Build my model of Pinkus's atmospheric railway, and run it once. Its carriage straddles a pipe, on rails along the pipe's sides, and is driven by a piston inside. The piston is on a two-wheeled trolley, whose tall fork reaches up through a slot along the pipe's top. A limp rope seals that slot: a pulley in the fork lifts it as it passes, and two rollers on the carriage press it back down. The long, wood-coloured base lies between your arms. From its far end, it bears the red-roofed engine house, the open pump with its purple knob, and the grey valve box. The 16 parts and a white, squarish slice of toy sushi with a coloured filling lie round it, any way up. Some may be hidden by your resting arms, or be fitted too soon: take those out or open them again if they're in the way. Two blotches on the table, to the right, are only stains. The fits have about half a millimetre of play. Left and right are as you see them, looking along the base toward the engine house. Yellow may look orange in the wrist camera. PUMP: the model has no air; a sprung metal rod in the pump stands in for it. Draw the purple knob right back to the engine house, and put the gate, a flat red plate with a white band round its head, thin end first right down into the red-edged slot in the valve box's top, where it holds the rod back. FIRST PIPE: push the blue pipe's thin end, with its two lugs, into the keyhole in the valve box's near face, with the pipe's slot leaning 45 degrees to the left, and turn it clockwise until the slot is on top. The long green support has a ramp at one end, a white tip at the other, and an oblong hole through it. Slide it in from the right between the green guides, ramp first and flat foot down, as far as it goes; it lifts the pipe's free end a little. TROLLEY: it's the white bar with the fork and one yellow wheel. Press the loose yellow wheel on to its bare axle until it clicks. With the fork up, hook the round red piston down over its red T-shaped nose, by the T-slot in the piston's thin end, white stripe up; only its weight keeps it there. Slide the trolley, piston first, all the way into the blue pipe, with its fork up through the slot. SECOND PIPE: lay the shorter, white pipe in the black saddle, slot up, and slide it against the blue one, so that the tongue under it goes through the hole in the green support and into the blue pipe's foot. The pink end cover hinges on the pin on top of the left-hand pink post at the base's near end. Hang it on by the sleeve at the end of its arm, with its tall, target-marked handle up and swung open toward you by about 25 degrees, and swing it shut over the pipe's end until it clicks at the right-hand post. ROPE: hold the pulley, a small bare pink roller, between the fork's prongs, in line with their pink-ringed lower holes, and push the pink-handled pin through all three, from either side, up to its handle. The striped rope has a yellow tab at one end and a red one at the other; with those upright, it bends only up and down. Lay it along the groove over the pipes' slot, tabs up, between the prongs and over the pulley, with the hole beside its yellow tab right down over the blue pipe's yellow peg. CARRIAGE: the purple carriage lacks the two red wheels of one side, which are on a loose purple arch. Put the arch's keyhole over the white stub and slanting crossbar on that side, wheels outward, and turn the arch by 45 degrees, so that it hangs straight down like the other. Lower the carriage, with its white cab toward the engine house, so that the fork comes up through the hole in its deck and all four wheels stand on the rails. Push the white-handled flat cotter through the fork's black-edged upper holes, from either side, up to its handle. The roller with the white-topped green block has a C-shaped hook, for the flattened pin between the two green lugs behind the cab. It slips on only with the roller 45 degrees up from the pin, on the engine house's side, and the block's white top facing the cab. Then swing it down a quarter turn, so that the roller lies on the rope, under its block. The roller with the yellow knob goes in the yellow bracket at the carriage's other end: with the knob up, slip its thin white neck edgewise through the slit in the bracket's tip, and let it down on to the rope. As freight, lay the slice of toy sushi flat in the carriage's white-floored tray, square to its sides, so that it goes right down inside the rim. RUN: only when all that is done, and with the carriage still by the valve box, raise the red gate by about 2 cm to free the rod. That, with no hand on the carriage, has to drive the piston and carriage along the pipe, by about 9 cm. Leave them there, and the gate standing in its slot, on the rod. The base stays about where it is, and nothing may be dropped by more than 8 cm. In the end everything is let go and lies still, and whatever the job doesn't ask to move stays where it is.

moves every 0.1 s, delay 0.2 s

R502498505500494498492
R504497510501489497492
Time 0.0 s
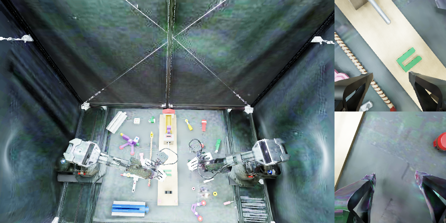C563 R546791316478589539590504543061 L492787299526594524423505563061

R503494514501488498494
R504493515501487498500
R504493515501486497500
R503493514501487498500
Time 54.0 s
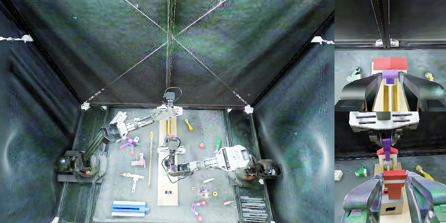C563 R510757342501527596600501499031 L508770387501587550400500502026

R496502508 L502499503
R497502508 L502499503
R497502507 L502499503
R497503507 L501500503
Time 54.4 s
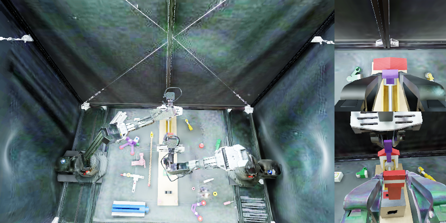C563 R509757344501527596600501499031 L508770387501587550400500502026

R496502507 L502500503
R496502508 L502499503
R497502508 L502499503
R497502508 L502499503
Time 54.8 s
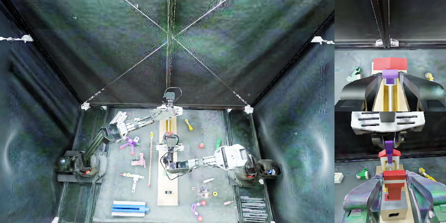C563 R508757345501527596600501499031 L508770387501587550400500502026

R497502508 L501500503
R497503506 L501500503
R498502504 L502499503
R498501502 L502499503
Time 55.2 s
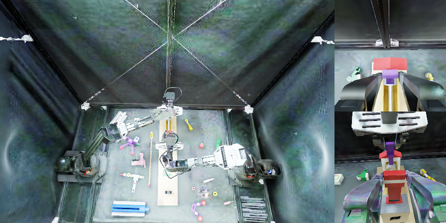C563 R508757347501527596600501499031 L508770387501587550400500502026

R499502502 L502499503
R499502502 L502499503
R499502502 L502499503
R499501502 L502499503
L501500503
L501500503
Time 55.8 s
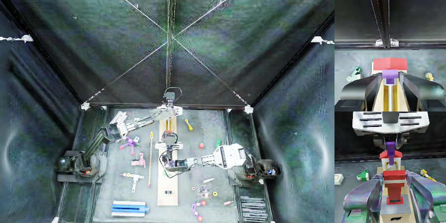C563 R507757347501527596600501499031 L508770387501587550400500502026

L502499503
L502499503
L502499503
L502499503
L502499503
R500503500499499500490 L502499505
R501505501 L501500506
R501506502498499500490 L502499506
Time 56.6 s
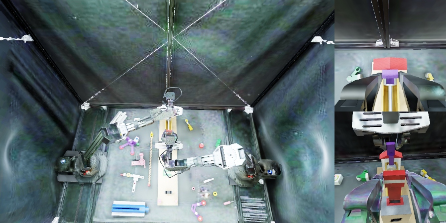C563 R507757348501527596600500499031 L508770388501587550400500502026

R503507502 L501500506
R504508502498500499490 L502500507
R504508502498500499490 L502499507
R504508501497500499490 L502499507
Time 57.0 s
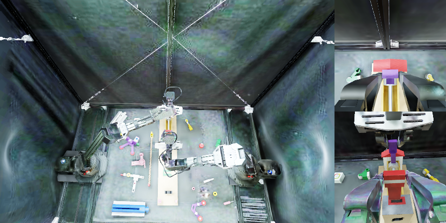C563 R506758348499528596600501500031 L508770389501586550400500502026

R504509502 L502500506
R504507501 L502499505
R505505501 L501500505
R504505500 L502499506
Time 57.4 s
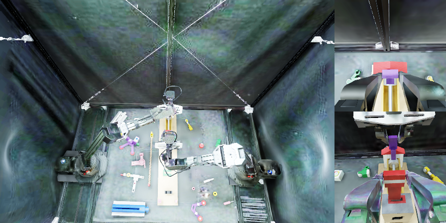C563 R506760349499530595600501501031 L508770390501586550400500502026

R504504500 L502499507
R504504500 L501499508
R504504500 L502499508
R503502500 L501499506
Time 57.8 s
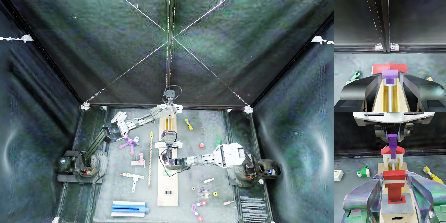C563 R506760349499531595600500501031 L508770391501586550400500502026

R502502500 L501500506
L502498505
L502500505
L502499505
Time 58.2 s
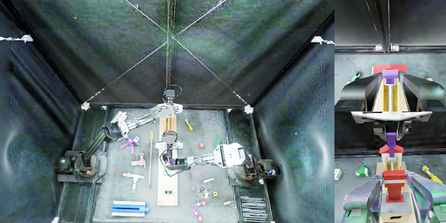C563 R507761349500531595600500500031 L508770392501587550400500502026

L502499505
L501499506
L502499505
L502498505
L502500505
L502499505
L502499505
L502499505
L502499505
R501500500 L502499505
L502499505
R500501499 L501499506
R500502499 L502499505
R500504500 L502499505
R500506499 L502499505
R500506500 L501499506
R500507500 L502499505
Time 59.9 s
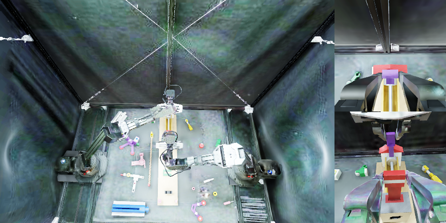C563 R508762349500531595600500500031 L508770392501587550400500502026

R500505500 L502499505
R499503499 L501500505
R500503499 L502498505
R500502499 L502499505
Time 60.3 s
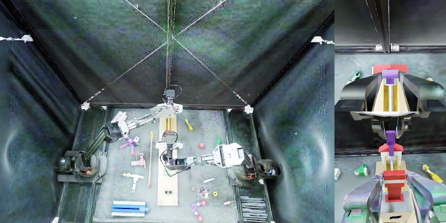C563 R508763349500531595600500500031 L508770392501587550400500502026

R500502499 L502499505
R500502499 L502499505
R500502499 L502499505
L502499505
L502499506
L502499505
L502499506
L501499505
L501499505
L501499505
L502499506
R500503499500500500506 L502499505
R500505500 L501499505
R500507499 L501499505
R500507500 L502499506
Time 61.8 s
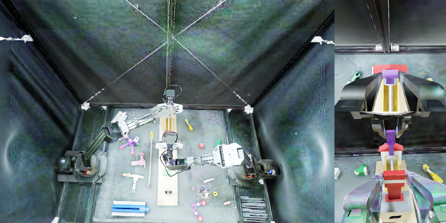C563 R508764349500531595600500500031 L508770392501587550400500502026

R500507500 L502499506
R500509500 L502499506
R500510500 L501499505
R499512500 L501499505
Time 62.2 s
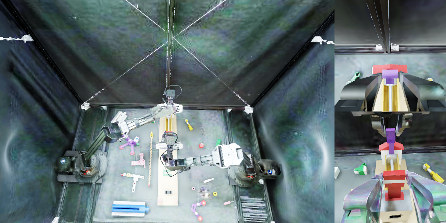C563 R508765349499530595600500501032 L508770392501587550400500502026

R500513500 L502499505
R500515500 L501499506
R500515500 L502499505
R501517500 L501499506
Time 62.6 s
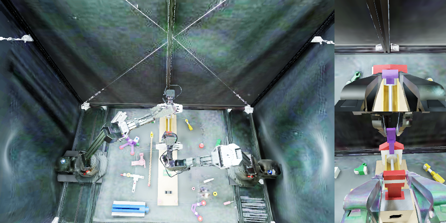C563 R507766349499529596600500501032 L508770392501587550400500502026

R501518500 L501499505
R500520500 L502499506
R500521500 L502499505
R500522500497500498500 L501499505
